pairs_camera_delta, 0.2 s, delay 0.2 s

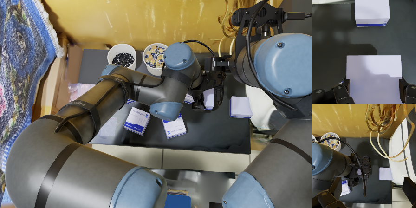R 179 -89 643, 6 -15 99, 100 2 -6, 88. L 162 -21 998, 35 33 88, -9 95 -31, 61. Camera 1028, -3 -32 -95

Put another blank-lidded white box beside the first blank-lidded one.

L: position x=+72 y=+14 z=+6 rotation rx=-0.3 ry=+0.3 rz=-1.1 grip=-40
